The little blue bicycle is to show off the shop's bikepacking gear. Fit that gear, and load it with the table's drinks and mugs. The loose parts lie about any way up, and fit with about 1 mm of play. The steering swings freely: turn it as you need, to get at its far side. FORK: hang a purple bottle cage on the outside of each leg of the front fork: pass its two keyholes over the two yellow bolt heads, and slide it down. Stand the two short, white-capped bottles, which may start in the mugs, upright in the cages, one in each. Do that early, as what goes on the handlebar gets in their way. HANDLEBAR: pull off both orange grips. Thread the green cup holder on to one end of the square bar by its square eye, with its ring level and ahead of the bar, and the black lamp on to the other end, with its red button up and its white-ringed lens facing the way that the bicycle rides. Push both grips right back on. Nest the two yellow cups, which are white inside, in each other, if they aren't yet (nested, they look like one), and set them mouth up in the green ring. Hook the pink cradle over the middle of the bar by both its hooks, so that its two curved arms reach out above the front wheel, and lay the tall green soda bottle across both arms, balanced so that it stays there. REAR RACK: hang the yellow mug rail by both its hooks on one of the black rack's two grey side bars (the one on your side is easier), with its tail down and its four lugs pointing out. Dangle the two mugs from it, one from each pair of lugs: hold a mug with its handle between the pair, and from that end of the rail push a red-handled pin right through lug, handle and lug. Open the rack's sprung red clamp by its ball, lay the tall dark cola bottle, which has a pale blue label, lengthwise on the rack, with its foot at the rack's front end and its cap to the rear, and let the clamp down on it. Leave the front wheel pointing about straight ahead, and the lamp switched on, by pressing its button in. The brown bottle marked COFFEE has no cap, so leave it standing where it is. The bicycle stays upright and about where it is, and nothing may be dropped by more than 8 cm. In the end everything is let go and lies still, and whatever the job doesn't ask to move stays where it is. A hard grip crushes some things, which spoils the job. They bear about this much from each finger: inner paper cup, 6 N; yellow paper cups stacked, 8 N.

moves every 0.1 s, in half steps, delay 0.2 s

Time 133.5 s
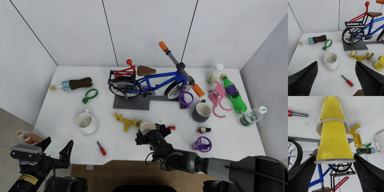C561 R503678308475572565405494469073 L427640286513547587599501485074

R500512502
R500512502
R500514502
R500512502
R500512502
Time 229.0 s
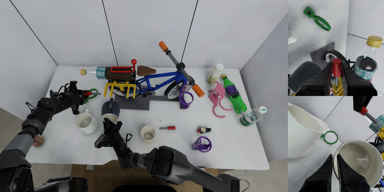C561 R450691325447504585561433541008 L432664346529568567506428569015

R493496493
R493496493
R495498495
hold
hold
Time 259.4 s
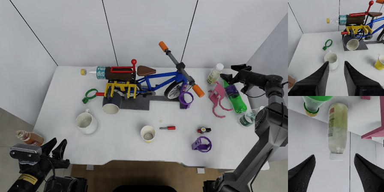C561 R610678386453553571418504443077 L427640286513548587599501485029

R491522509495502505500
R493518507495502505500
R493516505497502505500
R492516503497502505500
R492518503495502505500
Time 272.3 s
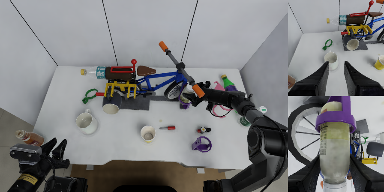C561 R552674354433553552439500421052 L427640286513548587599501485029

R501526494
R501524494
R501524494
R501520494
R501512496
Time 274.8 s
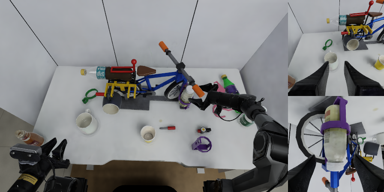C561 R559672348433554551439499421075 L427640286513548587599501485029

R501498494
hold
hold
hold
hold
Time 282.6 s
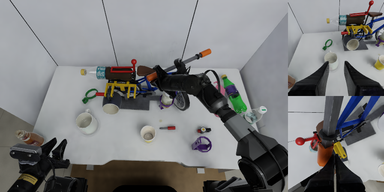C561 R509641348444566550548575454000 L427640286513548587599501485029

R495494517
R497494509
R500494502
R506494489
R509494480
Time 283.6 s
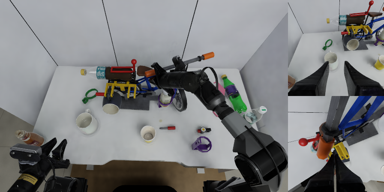C561 R508638348444567549548574454000 L427640286513548587599501485029

R519466491
R515482496
R514486498
R514486498
R514486498
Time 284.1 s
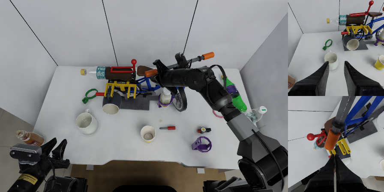C561 R509633346444567549548574454000 L427640286513548587599501485029

R512488498
R508492499
R504496499
hold
hold
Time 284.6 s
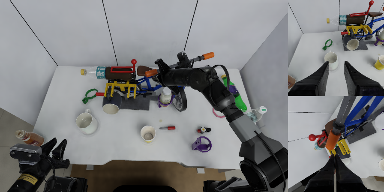C561 R511631346444567550548575454000 L427640286513548587599501485029

hold
R517494491505498495500 L511494508498506500500
R533488481511496490500 L523488517496514501500
R553488465516494483500 L541482526494524501500
R564492456517490477500 L554478532494530499500
R553500461513492480500 L544480525496526499500
R552504457513490480500 L548486525493524497512
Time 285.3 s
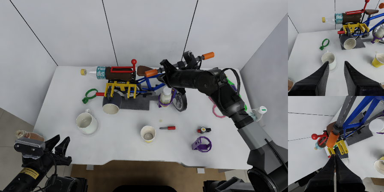C561 R518627341447565554553575461000 L431639290520552583597501475029

R555508451515490477500 L555490528491524497512
R558508444516490475500 L560492533491526495506
R560508442518488473500 L569496530489528496500
R561510440516488473500 L575498527489530496500
R561512440516488473500 L575500527489528496500
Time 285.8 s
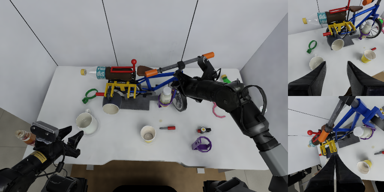C561 R530624331453565560566571474000 L442638296536559573591497458041

R561518440516490473500 L575504525489526494500
R559520438516490473500 L578506522489526494500
R559522440516490473500 L584506517489528494500
R558522442516490471500 L587508515489528496500
R556524443516492471500 L587512513490528498500
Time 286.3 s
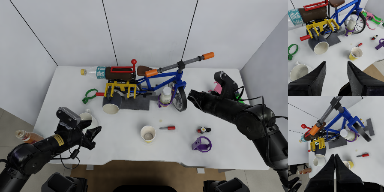C561 R543625317460564566578562488000 L458641301550565557580490441041

R556526443514492472500 L589512510490526498500
R538522462509494480500 L562506506493518497500
R537524464509496480500 L561506505495518497500
R538528460511496478500 L571510503496520499500
R547530452512496474500 L583510501496524499500
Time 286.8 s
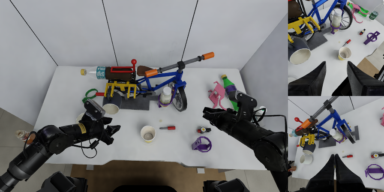C561 R553626307467562571587550497000 L473646303557571542570485430041

R533524466507496481500 L561504501498518498500
R531524467509496480500 L561508501498518498500
R533526462511496478500 L571508499498520498500
R538530456512498476500 L585512499498524500500
R526524470507498481500 L561506499500518498500
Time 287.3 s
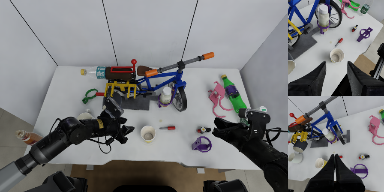C561 R561628299474558577592539502000 L486650304561573531561483422041

R524526472509498480500 L561504499502518498500
R528526469511498478500 L570506497502522498500
R533528462514500475500 L584510495504526499500
R522522474509500482500 L562506496504518499500
R519526479507500483500 L562504494506518497500
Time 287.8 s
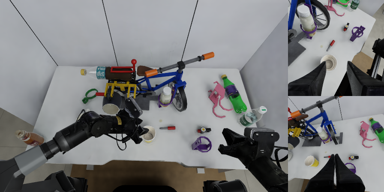C561 R568631290482552584597524506000 L502655303563575520547483413041

R519528479507500481500 L570506493506520497500
R522530474509500478500 L584508491508526497500
R516524483505500483500 L560504493506518497500
R512526486504500485500 L561504490508520497500
R512528488504500485500 L569504489510522496500
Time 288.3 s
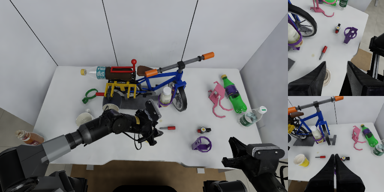C561 R572634284488546588599513507000 L514658302565575513535486407041

R514530486503500483500 L585508487511526494500
R509526493500500488500 L561504490509518494500
R504520499497500492500 L561504488509518494500
R500514502 L569506485511520494500
R499512504 L582508483515524492500
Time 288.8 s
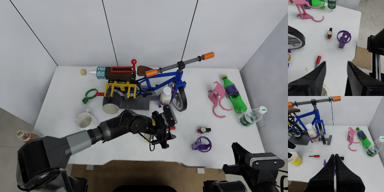C561 R574637281493543590600504506000 L529662300567574507520492402041

R499512504 L557504487509518493500
R499512504 L551504488509514493500
R499510504 L551506490507512493500
R498506502 L553506490509512494500
L547506491507510495500
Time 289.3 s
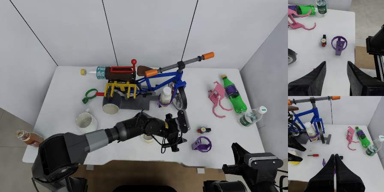C561 R574639281493544589600504506000 L541667297569572503506498400041

L531498493505506495500
L524498496503504495500
L520498499
L520500499
L520500499
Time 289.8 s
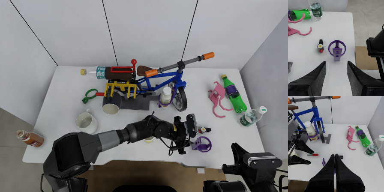C561 R574639281493545589600503506000 L547670296569572502502501400041

L518498499
L518496499
L518496499
L514494498
L510490498
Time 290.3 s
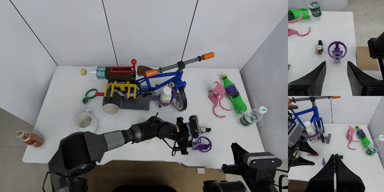C561 R574639282493545589600503506000 L550673296569572502501501400041

L508488499
L506486499
L506486499
L504486499
L504488499
L502490500
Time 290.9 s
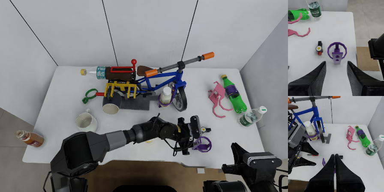C561 R574639282493545589600503506000 L551673296570572502501501400041

L502492500
L500494500
L500494500
L500494500
L500496500
hold
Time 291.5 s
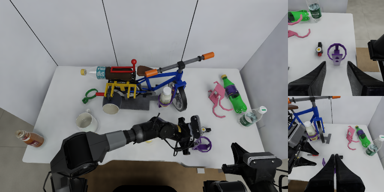C561 R574639282493545589600503506000 L552672296570571502502501400041

hold
hold
L510510500
L522520499
L528530500
L526538500
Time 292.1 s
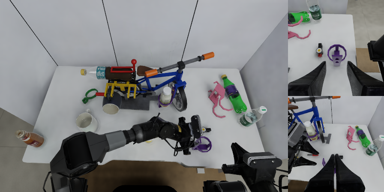C561 R574639282493545589600503506000 L553672296571570502501502400041

L522538501498502502500
L514528500
L512522500
L512520500
L514522500
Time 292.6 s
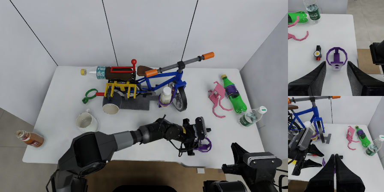C561 R574639282493545589600503506000 L557676296571570501501501400041

L514526500
L512526498
L510524498
L506518499
L502514500
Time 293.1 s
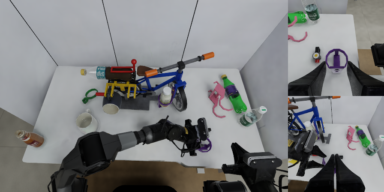C561 R574639282493545589600503506000 L560679296571570501500501400041

L500512502
L500512502
L500512500
L500512500
L498508500500500500471
L498504500500500500471
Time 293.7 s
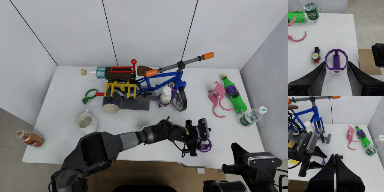C561 R574639282493545589600503506000 L560680296571570501500501400041

L498502500500500500484
L498504500500500500488
L498504500500500500488
L498502500500500500488
hold
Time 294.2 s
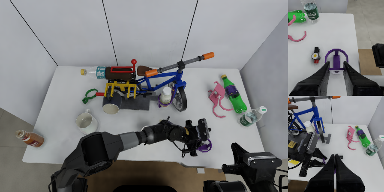C561 R574639282493545589600503506000 L561680296571570501500501400025

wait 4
L498480500
L500458500
L494440503498498500490
L491420507498496500490
L480426517494486501490
L468442527492478503490
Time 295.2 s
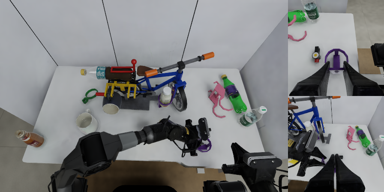C561 R574639282493545589600503506000 L560675295570571501501500400025

R493506505495494497500 L453462534489470506490
R487510510491490495500 L441476538485464508490
R476516518485482492500 L433486537483458509490
R467520521481476493500 L430490531481456509490
R455522523479470493540 L429490527483456509490
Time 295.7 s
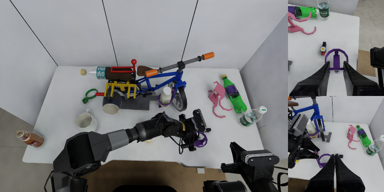C561 R573641283491550586600501510000 L551669300566575508521493402025

R447520526479466493540 L429488525483456509490
R442518529481462497540 L427490524485456510490
R440516532482460499540 L424492522485456510490
R442518533482460503540 L426492518487458510490
R445520537481460507534 L427492513487460510490
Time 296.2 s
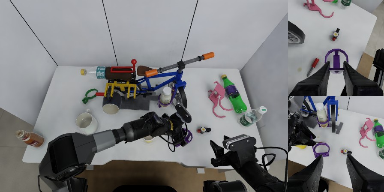C561 R564647288477564573595500531054 L537669304557581517547485413025

R449524536481458509517 L437490512491464507490
R449528534479458509505 L447488510495468505490
R458536531479458507500 L467486509498480502490
R462540530481458507500 L483486509500488500490
R467542523481458507500 L493488507
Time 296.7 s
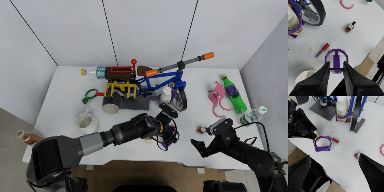C561 R553656297455574549581511557095 L524669305546586523569482430025

R469544519483458507500 L495490507
R468542513485456508500 L495490507
R467542511487454510500 L497488507
R467538509490454512500 L497490507
R467534507492456513500 L499492504
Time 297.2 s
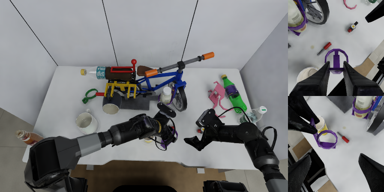C561 R547668302442578523561523576095 L523669305545586524570482431025

R474516504496468511500 L501494504
R474510504498472512500 L502496502
R472506504498476514500 L502496502
R472506504498478514500 L502496502
R476502502500482512500
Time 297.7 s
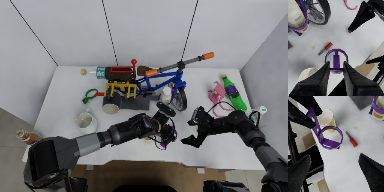C561 R543675304434575506542530586095 L523668306545586525570483431025

R478498501500484512500
R480496503500486512500
R478496503500488512500
R478496503500488512500
R480494503500490512500
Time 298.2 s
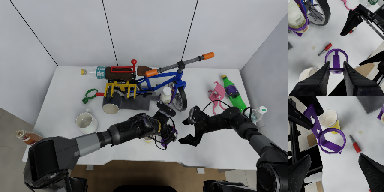C561 R540678306430571500533533589095 L523668306545586525570483431025

R484490501500492510500
R488486500499494508500
R490486498499496506500
R491486497499496506500
R491486495499496504500
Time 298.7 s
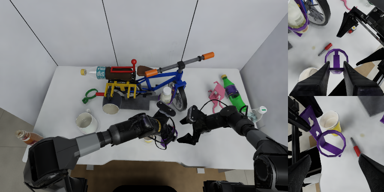C561 R539679307428569498529534590095 L523668306545586525570483431025

R491486495499496504500
R493488497
R496492499
R498494500
hold
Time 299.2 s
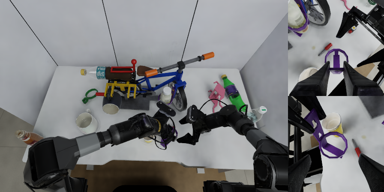C561 R538678306427568496527534590095 L523668306545586525570483431025

hold
hold
hold
R490510500
R479520497
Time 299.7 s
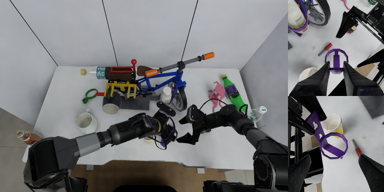C561 R537678306427568496527535590095 L523668306545586525570483431025

R473528498
R475534496
R479534495
R489528496
R491526495
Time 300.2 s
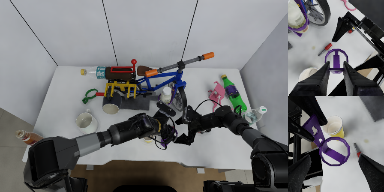C561 R532680306426567496526534590095 L523668306545586525570483431025

R493524495
R491524495
R491526493500500498500
R491526493
R493524495
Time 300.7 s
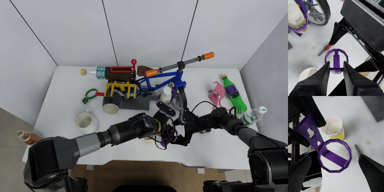C561 R530682306426567496526534590095 L523668306545586525570483431025

R497518494
R501516496
R503514493
R505514493
R505514493
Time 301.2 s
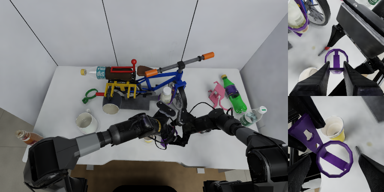C561 R528684306426567497526534590095 L523668306545586525570483431025

R503510495
R502506500500500500462
R502504500500500500462
R502502500500500500478
R500500500500500500487
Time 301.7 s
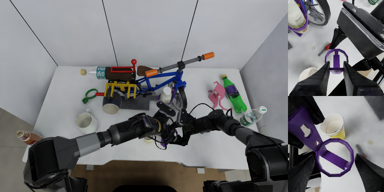C561 R529685305426567496526534590072 L523668306545586525570483431025

R500500500500500500487
R500502500500500500487
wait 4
L500500500500500500515
L500500500500500500515
L500500500500500500511
hold
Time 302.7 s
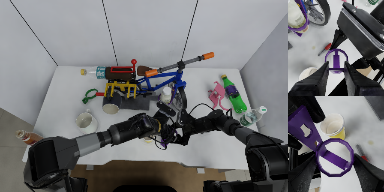C561 R529686305426568496526534590072 L523668306545586525570483431038

R500496500
R500496500
R500496498
R500496498 L489482496
L478464489
L469448485
L465442481
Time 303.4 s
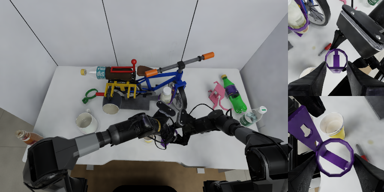C561 R529686305426568496526534590072 L522666306546585525570483431039

L475462486
L486482490
L495498495
L497504496
L497504496
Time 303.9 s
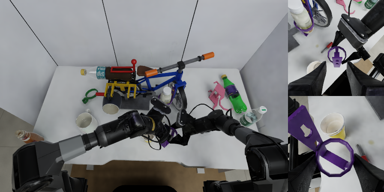C561 R529686305426567496526534590072 L518657304546585526571483431039

L497502496
hold
hold
hold
hold
R516494512506502499490 L482492503500498500500
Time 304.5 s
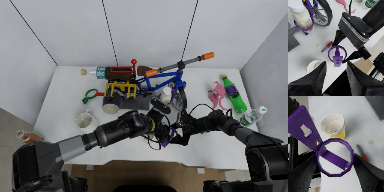C561 R529685305426567496526534590072 L517657304545585526571483432039

R534488521512504496490 L463482508502496498500
R557482529519506493490 L440476507502494498500
R570476534525506490490 L426474506501492496500
R557480527521504491490 L439482501500494498500
R561482527520506489490 L437486498499492496500
R569482528520506487490 L428486495499492494500
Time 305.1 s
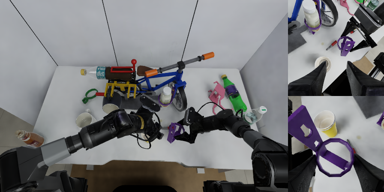C561 R539682309429570507532524592072 L507651304547584529573482434039

R576482531520508485490 L422486494499490494500
R575484539516510485490 L420484494503488491500
R574488547512514488490 L418486495505486491500
R571490552510514488490 L420488496505486491500
R564494559507516491490 L421486500507486491500
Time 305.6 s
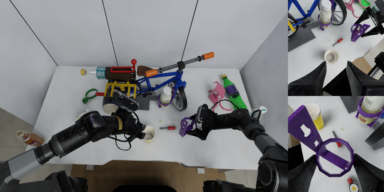C561 R554679315437575519541511591072 L490647303549581533577479440039

R557500566503518495490 L421484500509484491500
R551504569502520498490 L423486502511484492500
R546506576502520500490 L421486500513484494500
R543506580502520500490 L419486499515484494500
R541506583502520500490 L421486498515484496500
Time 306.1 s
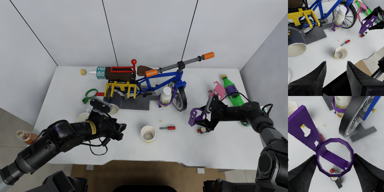C561 R564678327442576528550506586072 L473643302549575544582477447039

R536506587504520501490 L420488494516482498500
R531508594505520503490 L420490490516482499500
R529508593505520503490 L423494488516482501500
R521510596507518505490 L420496482517482505500
R513512597509516505490 L420496478517480507500
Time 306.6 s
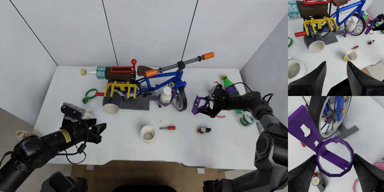C561 R571679343445576535559506580072 L456639301545566560588481456039

R508514590509512505490 L426500479515480508500
R495514582510510502490 L425504475516478512500
R484512575510506502490 L423506472518476511500
R480510564510506502490 L433508474516478512500
R475508548509504503490 L443512473514480512500
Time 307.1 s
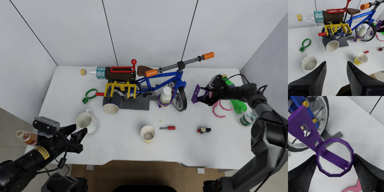C561 R573682357445573541564504577072 L442637295535558573593487465039

R475506534506504501490 L454514475512482510500
R476504526506502501490 L462514476509484509500
R483504521 L475512484507488505500
R484502517 L482512487505490503500
R486504512 L484512488505492503500
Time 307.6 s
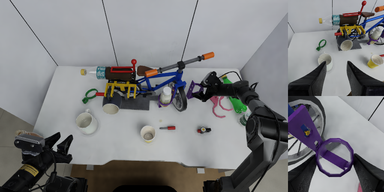C561 R568683363444570544565504576072 L430638289520551584598497478039

R485504510 L486514488503492504500
R487504508 L486514490503492504500
R491504506 L489510494500494502500
R488504504 L495508497
R486504502 L498506500
